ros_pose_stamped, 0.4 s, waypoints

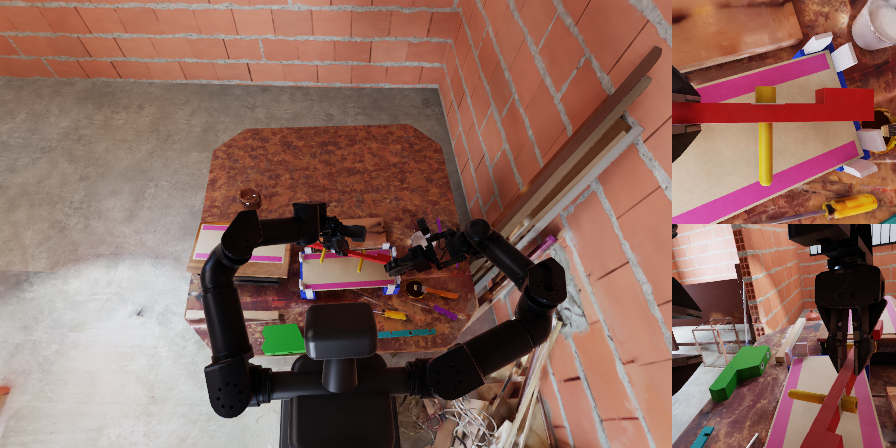R 341 -179 262, -17 90 -41, -4 -42 -91, 28. L 468 -37 152, -4 -34 -94, -95 29 -6, 16. Camera -90 4 1328, 49 -1 -87, -4 -100 -1
right_pose: {position: {x: 0.3407, y: -0.1785, z: 0.2618}, orientation: {x: -0.839, y: -0.029, z: 0.085, w: 0.537}}
right_gripper: {position: 0.0279}
left_pose: {position: {x: 0.4676, y: -0.0367, z: 0.1522}, orientation: {x: 0.581, y: -0.794, z: 0.129, w: 0.120}}
left_gripper: {position: 0.0161}

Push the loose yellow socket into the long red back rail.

right_pose: {position: {x: 0.3412, y: -0.1795, z: 0.2621}, orientation: {x: -0.838, y: -0.028, z: 0.086, w: 0.539}}
right_gripper: {position: 0.0292}
left_pose: {position: {x: 0.4728, y: -0.0436, z: 0.1458}, orientation: {x: 0.631, y: -0.756, z: 0.126, w: 0.124}}
left_gripper: {position: 0.0000}
